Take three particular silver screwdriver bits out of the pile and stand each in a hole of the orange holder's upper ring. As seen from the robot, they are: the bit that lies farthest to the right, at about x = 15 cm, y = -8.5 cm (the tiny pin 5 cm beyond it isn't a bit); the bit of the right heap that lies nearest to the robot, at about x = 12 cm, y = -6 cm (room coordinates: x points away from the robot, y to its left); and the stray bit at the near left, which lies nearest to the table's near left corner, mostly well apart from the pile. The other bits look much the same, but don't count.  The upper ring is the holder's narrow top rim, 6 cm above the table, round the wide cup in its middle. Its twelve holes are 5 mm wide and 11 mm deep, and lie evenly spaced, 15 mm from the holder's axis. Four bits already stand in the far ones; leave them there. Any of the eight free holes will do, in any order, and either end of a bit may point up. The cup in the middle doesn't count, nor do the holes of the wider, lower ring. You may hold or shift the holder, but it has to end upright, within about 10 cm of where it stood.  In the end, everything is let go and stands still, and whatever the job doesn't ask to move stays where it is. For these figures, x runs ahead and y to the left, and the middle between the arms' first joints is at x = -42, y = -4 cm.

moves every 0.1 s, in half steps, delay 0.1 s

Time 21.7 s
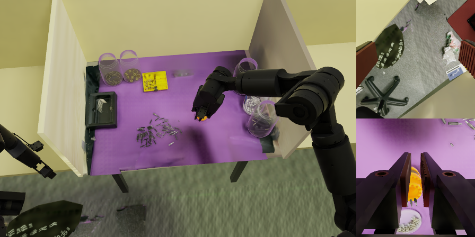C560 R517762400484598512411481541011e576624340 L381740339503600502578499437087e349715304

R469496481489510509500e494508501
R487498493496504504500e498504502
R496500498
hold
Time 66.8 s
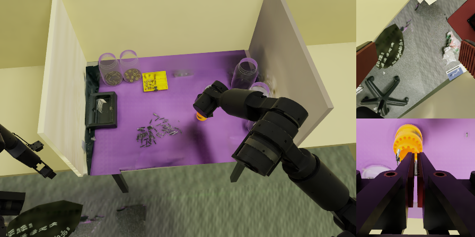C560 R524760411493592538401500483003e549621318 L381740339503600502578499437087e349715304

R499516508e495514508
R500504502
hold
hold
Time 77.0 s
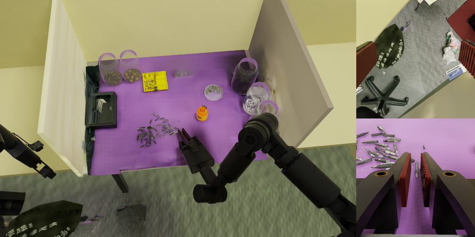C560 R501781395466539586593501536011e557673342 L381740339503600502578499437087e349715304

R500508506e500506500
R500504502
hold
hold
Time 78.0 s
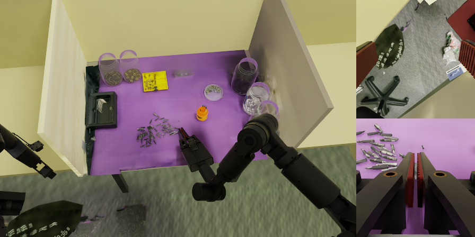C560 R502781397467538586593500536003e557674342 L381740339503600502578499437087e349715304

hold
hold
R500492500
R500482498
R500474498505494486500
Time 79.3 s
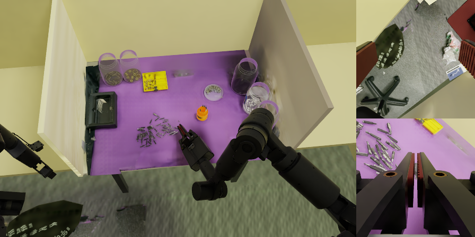C560 R501771395466540585567446551003e549659336 L381740339503600502578499437087e349715304

hold
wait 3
R498498502e500500500
R486500503500494496500e500496500
R472502504501486492500e500488498
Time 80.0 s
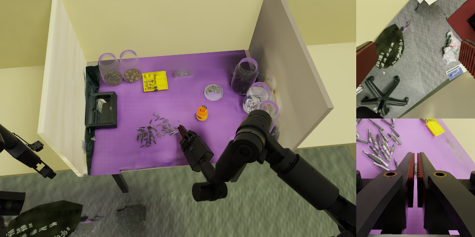C560 R500772395465540585557438553003e547658335 L381740339503600502578499437087e349715304

R459502505501480490500e500484498
R450500504499476486500e500478498
R442500503501470482500e502472496
R438498503504466480500e500470494
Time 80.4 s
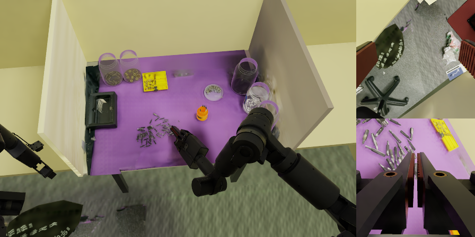C560 R490772395455544577539432562003e547653334 L381740339503600502578499437087e349715304

R440500499504462476500e502466494
R444500497504456470500e505460492
R452500496507454466500e505458490
R462498495511452465500e505458490
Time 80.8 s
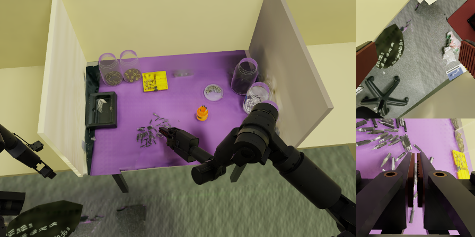C560 R478774394443553562502425566003e548646332 L381740339503600502578499437087e349715304

R476500494511452461500e505458488
R496502498514452457500e505454486
R512500501514452455500e505454484
R532498507514452451500e507454485
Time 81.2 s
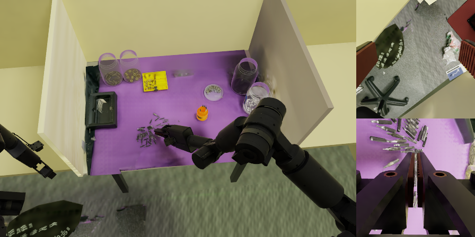C560 R477775392442567546455426550003e549637330 L381740339503600502578499437087e349715304

R551494512514454449500e507456483
R566490522514458451500e507458483
R580484527514460451500e509460483
R592478532514462449500e509462483
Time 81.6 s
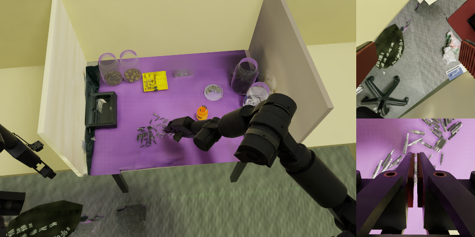C560 R491774395457583536418448521003e550629326 L381740339503600502578499437087e349715304

R597472536512468453500e507464483
R599466538512472455500e509468485
R595460538509480461500e507470483
R589458536509478463500e507474485
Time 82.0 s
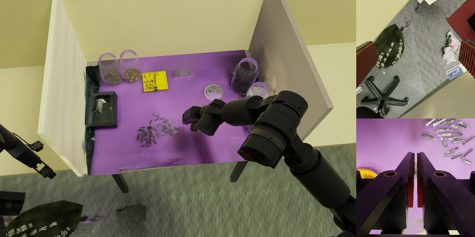C560 R512767403479591536402479496003e552622323 L381740339503600502578499437087e349715304

R580462529505486468500e507480489
R564466525504488474500e505484490
R547474518503492482500e503488492
R527484510503496490500e502492494
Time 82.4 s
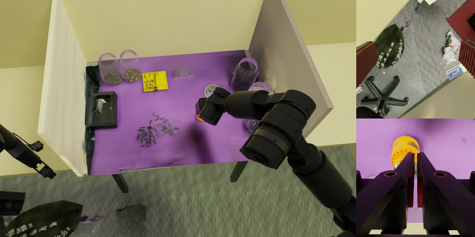C560 R526761408493592538401498487003e553618321 L381740339503600502578499437087e349715304

R510492505e500496498
hold
hold
hold
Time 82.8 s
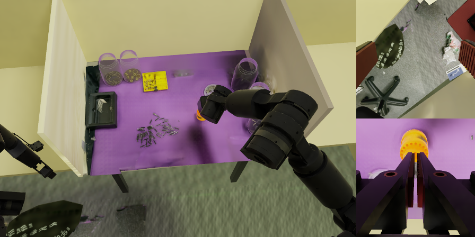C560 R527759409494592539401499487003e553618321 L381740339503600502578499437087e349715304

hold
R500512502e498508506
R499530508e491524513
R500536506e489528513
R500520502e493516507
R500506500
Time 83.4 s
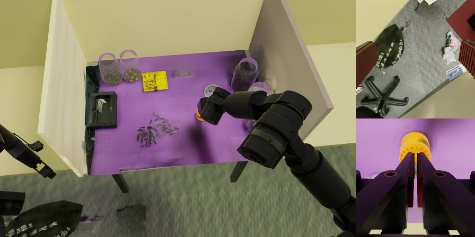C560 R527765409494592538401500487003e552621322 L381740339503600502578499437087e349715304

hold
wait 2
R498504500e500504502
R498510500e496508504
R498510502e494510501
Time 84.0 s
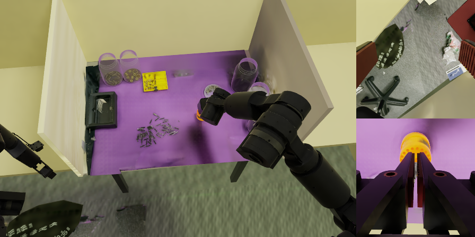C560 R527765410494592539401499487003e552622322 L381740339503600502578499437087e349715304

R500506500e496506502
hold
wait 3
R500504500e498502500
R502506498e490506495
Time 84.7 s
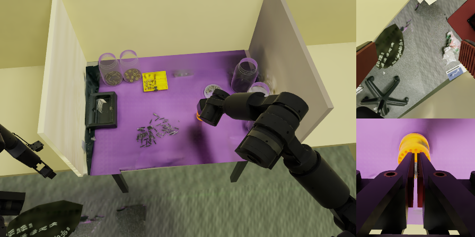C560 R527766410494592539401499487003e551623322 L381740339503600502578499437087e349715304

R502506498e489506493
Re494504496
hold
hold
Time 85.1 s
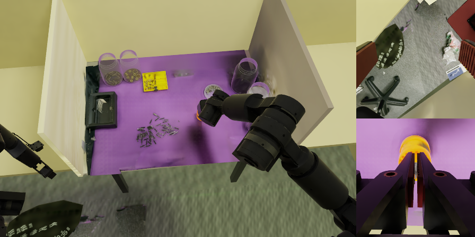C560 R527767410494592539401499487003e550624322 L381740339503600502578499437087e349715304

hold
hold
Re500502500
R498502500e498502500
Re498504500
Re498502500
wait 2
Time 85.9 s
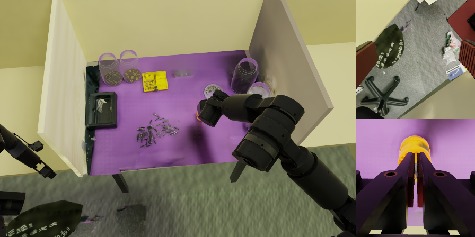C560 R527767410494592539401499487003e549624322 L381740339503600502578499437087e349715304

hold
hold
R500502500e500502502
Re498504500
Re496504498
Re498502500
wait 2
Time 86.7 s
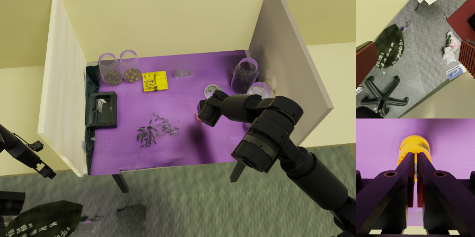C560 R527767410494592539401500487003e549624321 L381740339503600502578499437087e349715304

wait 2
R500502500e500502502
R500506500e496506500
R500506500e494506498
Re498504500
